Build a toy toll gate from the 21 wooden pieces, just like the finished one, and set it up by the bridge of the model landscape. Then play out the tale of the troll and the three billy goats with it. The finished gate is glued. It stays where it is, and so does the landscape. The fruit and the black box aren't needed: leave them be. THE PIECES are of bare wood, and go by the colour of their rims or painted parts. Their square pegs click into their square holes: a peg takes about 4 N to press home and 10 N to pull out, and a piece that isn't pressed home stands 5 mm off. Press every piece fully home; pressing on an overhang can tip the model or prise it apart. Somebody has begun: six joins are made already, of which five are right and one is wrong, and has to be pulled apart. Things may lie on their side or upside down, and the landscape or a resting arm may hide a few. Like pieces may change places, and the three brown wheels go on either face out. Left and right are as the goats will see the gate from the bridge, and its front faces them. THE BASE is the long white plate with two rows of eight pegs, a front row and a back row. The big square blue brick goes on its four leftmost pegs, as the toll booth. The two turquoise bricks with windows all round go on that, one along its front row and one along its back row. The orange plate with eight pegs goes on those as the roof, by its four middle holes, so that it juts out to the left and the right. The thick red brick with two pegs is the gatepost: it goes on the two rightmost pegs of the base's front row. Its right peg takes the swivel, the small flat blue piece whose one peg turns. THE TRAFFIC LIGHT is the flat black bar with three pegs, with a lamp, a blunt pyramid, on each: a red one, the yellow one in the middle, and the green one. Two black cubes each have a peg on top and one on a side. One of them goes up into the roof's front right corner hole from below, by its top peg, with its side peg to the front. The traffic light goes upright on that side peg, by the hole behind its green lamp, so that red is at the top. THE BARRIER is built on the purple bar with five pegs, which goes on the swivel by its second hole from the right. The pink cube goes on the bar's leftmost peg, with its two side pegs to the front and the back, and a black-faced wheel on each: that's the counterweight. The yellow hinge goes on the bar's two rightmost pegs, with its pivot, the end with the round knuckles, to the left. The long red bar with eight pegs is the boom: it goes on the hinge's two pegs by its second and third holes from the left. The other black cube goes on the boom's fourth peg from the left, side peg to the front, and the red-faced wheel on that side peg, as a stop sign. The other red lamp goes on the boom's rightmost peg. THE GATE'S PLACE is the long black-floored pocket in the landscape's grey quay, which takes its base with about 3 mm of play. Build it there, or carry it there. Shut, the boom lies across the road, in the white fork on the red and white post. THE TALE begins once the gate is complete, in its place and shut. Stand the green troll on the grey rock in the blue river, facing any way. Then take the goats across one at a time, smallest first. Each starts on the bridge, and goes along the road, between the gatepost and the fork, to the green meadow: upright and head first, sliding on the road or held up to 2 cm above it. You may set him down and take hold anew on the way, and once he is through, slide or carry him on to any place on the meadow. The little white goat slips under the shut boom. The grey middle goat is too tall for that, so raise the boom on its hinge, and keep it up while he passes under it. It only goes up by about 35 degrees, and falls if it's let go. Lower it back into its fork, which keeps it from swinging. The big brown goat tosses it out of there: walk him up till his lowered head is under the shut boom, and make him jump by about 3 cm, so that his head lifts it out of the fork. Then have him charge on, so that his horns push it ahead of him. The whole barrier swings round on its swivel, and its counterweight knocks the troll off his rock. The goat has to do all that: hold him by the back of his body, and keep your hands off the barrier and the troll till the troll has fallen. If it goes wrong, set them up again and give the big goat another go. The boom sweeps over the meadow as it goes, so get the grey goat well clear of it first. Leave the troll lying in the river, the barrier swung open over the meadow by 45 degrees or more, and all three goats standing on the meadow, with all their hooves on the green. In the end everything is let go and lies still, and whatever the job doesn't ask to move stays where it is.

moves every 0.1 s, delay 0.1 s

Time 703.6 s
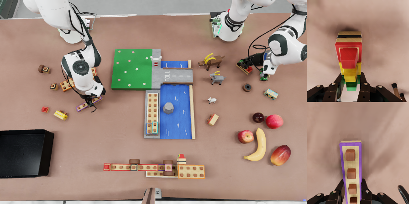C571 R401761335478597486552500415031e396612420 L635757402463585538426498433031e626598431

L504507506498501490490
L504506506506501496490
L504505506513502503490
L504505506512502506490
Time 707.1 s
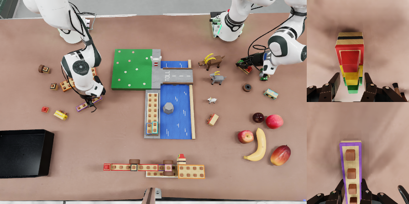C571 R401761335478597486552500415031e396612420 L634758403460583539426497432048e624599428

L500498499
L500498499
L499498499
L499498499
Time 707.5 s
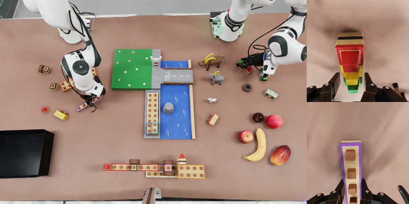C571 R401761335478597486552500415031e396612420 L635758403460583539427497432048e624599428

L499498499
L499498499
L499498499
L499498499
L499498500
L499498500
hold
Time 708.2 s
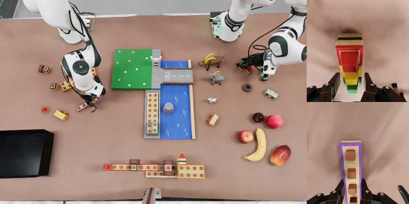C571 R401761335478597486552500415031e396612420 L635757402460583539427497432048e624599428

hold
hold
hold
hold
R500501501500500501515
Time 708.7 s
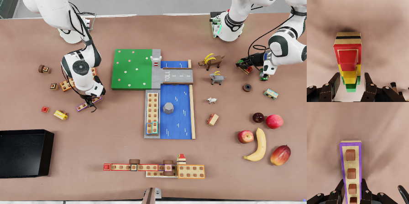C571 R401761335478597486552500415031e396612420 L634757402460583539427497432048e625599429

R500501501500500501515
R500501501500500501515
R500500500500500500509
R502497498
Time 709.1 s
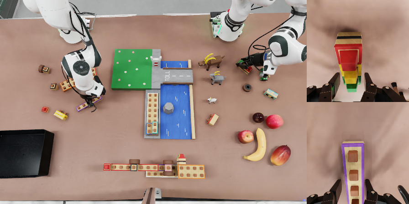C571 R400762336478597487552500415046e396612420 L634757402460583539427497432048e625599429

R502497498
R502497498
R502497498
R501497498
R501497498
R501497499
R503488500 L504491496
R505479501 L509481491
R506471503 L512472485
R506464506 L511467481
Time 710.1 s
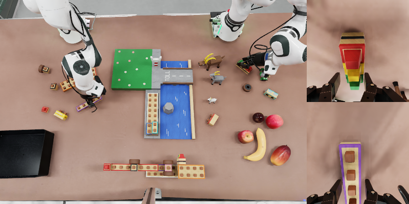C571 R402760335479597486553499415046e396611421 L637755402462583541426499433048e626598431

R504459509 L507466476
R503457510 L502467472
R501455511 L494473465498499500500
R499454511 L489479460498499499500
